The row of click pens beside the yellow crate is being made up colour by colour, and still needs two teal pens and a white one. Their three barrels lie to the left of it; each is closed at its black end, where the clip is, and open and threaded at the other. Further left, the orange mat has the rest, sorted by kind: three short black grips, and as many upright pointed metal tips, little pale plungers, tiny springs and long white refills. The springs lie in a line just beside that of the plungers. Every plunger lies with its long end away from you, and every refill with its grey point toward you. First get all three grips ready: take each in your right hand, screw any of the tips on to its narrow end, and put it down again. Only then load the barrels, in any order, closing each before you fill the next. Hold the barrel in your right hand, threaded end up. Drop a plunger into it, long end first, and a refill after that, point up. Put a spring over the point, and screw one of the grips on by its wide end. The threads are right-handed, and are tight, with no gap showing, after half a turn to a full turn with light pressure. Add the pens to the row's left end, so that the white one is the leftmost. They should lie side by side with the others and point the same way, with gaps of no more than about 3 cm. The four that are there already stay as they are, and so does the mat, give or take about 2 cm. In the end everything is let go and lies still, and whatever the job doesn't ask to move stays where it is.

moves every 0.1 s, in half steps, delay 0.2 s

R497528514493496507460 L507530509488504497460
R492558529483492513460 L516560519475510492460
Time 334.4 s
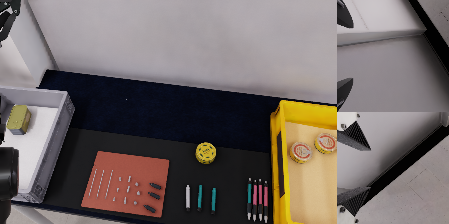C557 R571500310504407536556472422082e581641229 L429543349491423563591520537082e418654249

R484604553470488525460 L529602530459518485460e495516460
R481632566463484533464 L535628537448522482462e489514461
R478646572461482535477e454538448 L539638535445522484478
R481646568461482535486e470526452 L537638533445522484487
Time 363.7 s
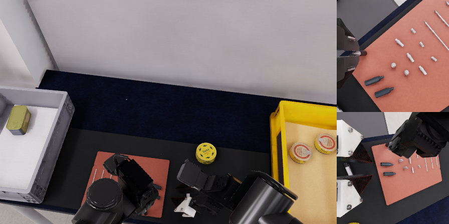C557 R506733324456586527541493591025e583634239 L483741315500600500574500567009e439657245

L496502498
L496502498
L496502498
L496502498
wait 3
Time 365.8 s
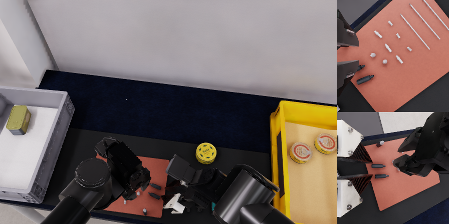C557 R494738328454586522542499591025e571636245 L476739330503600504574495567025e431651257

R476516506 L498520502
R488506503 L502510500e493492513
R492500501 L504502500e491492511
R496498502 L496500502
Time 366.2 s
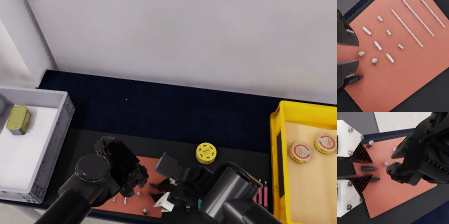C557 R490741329453585522542500591025e566636247 L476742331504600504574495567025e432649260

R496500500
R496500500
R496500500
hold
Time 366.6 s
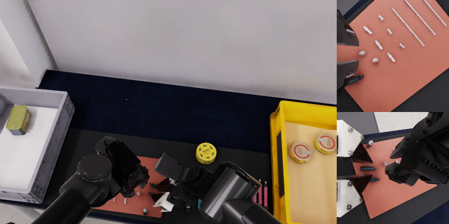C557 R490741329453585522542500591025e565636247 L476742331503600504574495567025e431649261

hold
hold
hold
R498508500500500498494 L500508502500498498491
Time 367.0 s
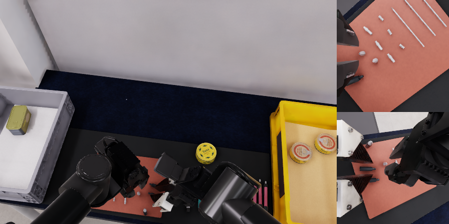C557 R490741329453585522542500591025e565636248 L476742331503600504574495567025e431648261

R498516502500500498494 L500516502498498498491
R496522500500498500495 L500524498498500500493
R498524500 L504526496
R500524498 L502524494
R498520498 L500522496
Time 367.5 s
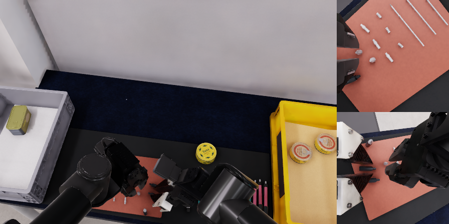C557 R490745329453586522541500591020e563637248 L476746332504600504573494568018e432647263

R498514496 L500514498e501490514
R498510496 L500510496e497490512
R498506496 L494506500
R498504496 L498504498
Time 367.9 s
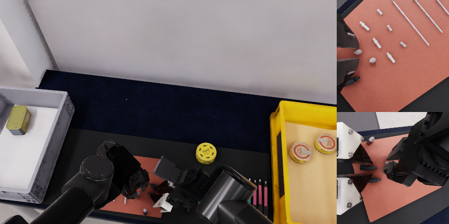C557 R490747329453586522541499591020e561637248 L476749331505600504573494568018e433646264

R500502496
R500502496
R500502496
R500502496
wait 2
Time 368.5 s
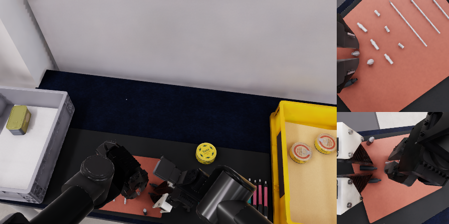C557 R489748329453586521541500591020e560637248 L476749331504600504574495568018e433646265

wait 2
R502502500500500500480 L500500500500500500490
R502502500500500500480 L500500500500500500490
R502500500500500500485 L500500500500500500492
R502500500500500500489
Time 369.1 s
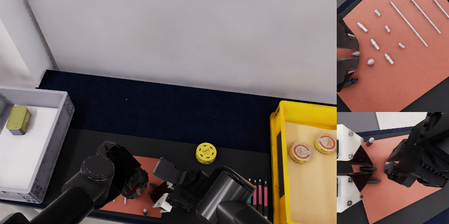C557 R489748329453586521541500591012e560637248 L476749331504600504574495568010e433646265

R502500500500500500489
R500500500500500500489
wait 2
R506486498 L500480500
R510470495 L500462500
R515442493519496512490 L501426492500492480500
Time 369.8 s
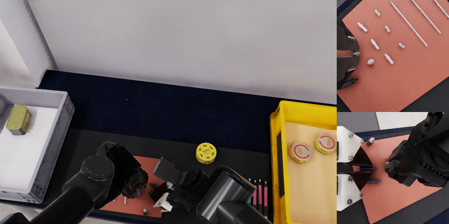C557 R489747328453586521541500591012e564637246 L476748331504600503574495567009e430647263

R517422489536490523490 L503396482499486464500
R538426471542486529490 L494380476500482452500
R545432464547484530490 L506370473504482446500
R545432464551484532490 L495372468503478444500
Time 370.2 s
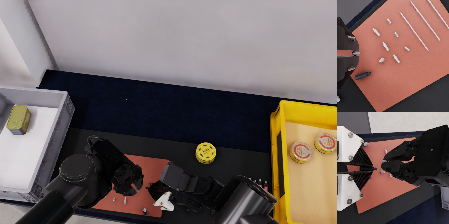C557 R489731328439571535535485593012e577638237 L478729328526596503565480574009e417650254

R543438464551486532490 L499370466501476440500
R534474473530492520490 L492424481501486464500e448498448
R526472480528492520490 L499438484502488470500e463496459
R511438487540488527490 L512422477501486460500
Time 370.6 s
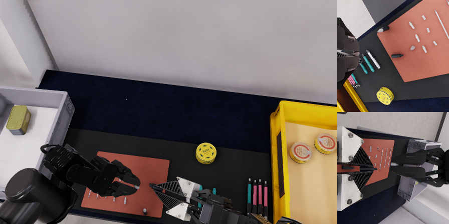C557 R495715322421539546530460586012e587640224 L478705322561579510540458581009e403653238

R509462491528492520490 L505448482500490474500
R502472496521494514490 L507476491501494486500
R492448501530492520490 L526478494501494484500
R487462507519496512490 L528490494501496490500
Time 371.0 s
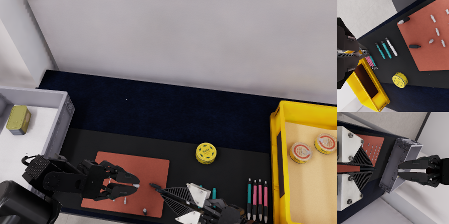C557 R497708319414520546531448580012e582642226 L481696320572568515528452583009e400653232

R477480514506500505490 L520502496
R481482510 L510504499
R495492506 L504502500
R497496506
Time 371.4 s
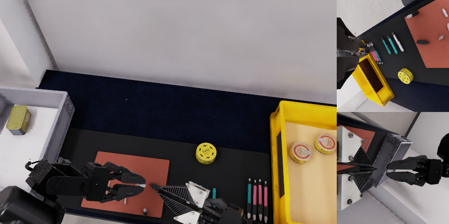C557 R495703319412511546532443576012e576643231 L485695319575564516524451584009e402654230

R496496504
R496494504
R498494504
R498496504
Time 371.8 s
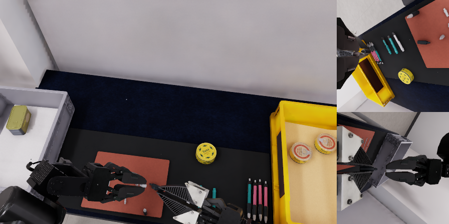C557 R494703319412511546532443576012e575643231 L485695319575564516524451584009e402654230

R498496502
hold
hold
hold
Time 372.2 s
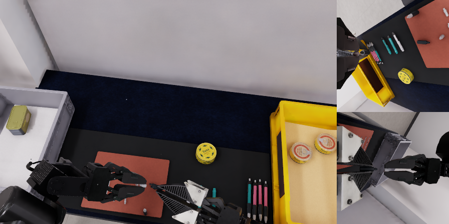C557 R494702320412511546533443575012e575643231 L485695319575564516524451584009e402654230

hold
L504502500500500500491
L506506500500500500491
L510508497498500498491
L510508499
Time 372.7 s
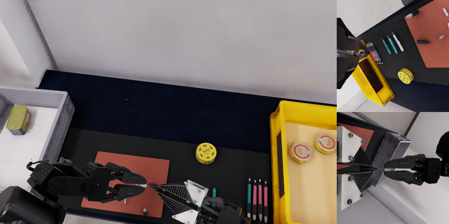C557 R494702320412511546533443575012e575643231 L485696319575564516524451584009e402654231

L508506499
L506504500
hold
hold
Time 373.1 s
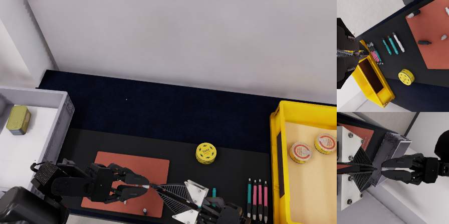C557 R494702320412511546533443575012e575643231 L487697319575564516524451584009e403655231

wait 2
L504502502
L508506503502500502491
L506504502
L504504500
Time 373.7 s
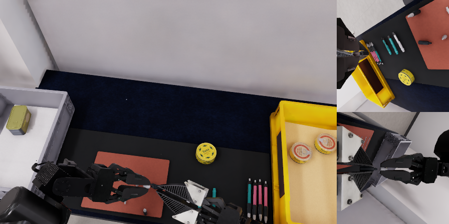C557 R494702320412511546533443575012e575643231 L488698319575564516524451584009e404655231

L504504502
L506504502
L506504500
L504504500
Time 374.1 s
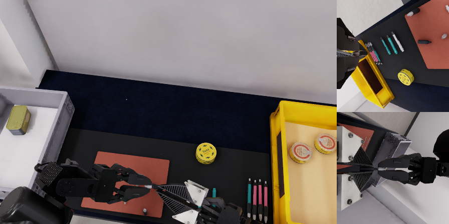C557 R494702320412511546533443575012e575643231 L489698319575564516524451584009e405655231

L504504500
L504504502
L504504502
L506504502
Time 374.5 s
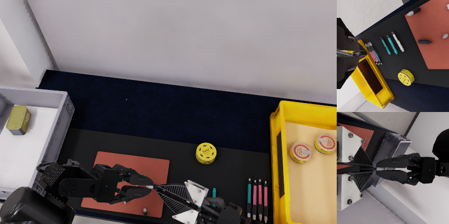C557 R494702320412511546533443575012e576643231 L489699320575564516524451584009e405655232

L506504500
L504502500
hold
hold
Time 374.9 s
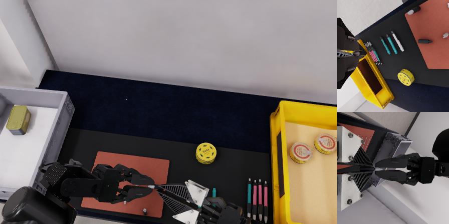C557 R494703320412511547533443575012e576643231 L490700320575564517524451584009e405655233

hold
L502502498512512503491
L502502498527524506491
R496498498 L500500498543538509491
L500500498551546512491
L500502498553548514491
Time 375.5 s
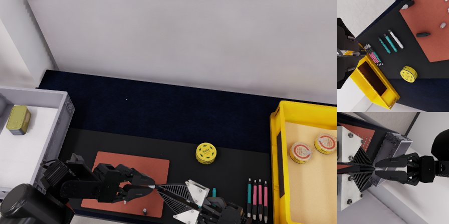C557 R495703320412511547533443575012e576643231 L490700320575564517538437568009e403653236

L500502498553548514491
L498502498553546512491
R496498500 L498502498553546512491
R498498498 L498500498553548514491
